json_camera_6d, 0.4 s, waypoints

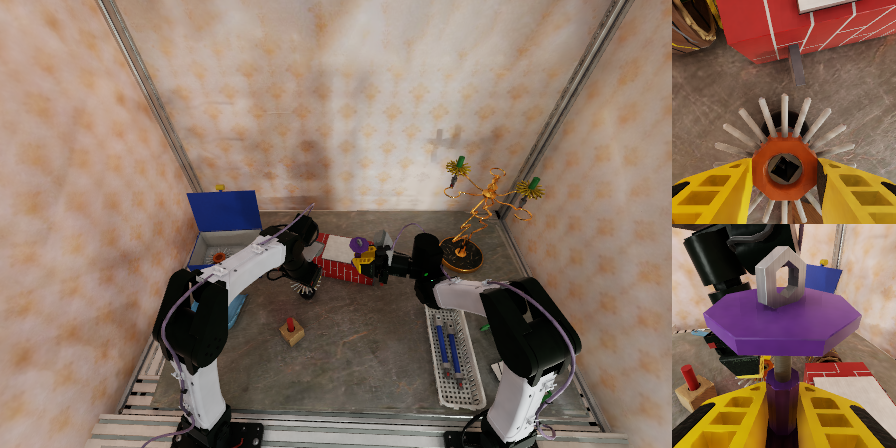R 58 92 777, -96 -14 26, 28 -70 66, 16. L -91 158 847, 13 49 86, 90 31 -30, 39. Camera 823, -1 -69 -72
{"right": {"position": [0.058, 0.092, 0.777], "rotation": [-0.089, -0.701, -0.707, 0.281, -0.699, 0.658], "gripper": 0.016}, "left": {"position": [-0.091, 0.158, 0.847], "rotation": [0.411, -0.818, 0.402, 0.903, 0.305, -0.303], "gripper": 0.039}}

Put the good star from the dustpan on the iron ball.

{"right": {"position": [0.058, 0.092, 0.777], "rotation": [-0.089, -0.702, -0.707, 0.281, -0.698, 0.658], "gripper": 0.000}, "left": {"position": [-0.092, 0.169, 0.856], "rotation": [0.416, -0.797, 0.438, 0.903, 0.303, -0.305], "gripper": 0.029}}
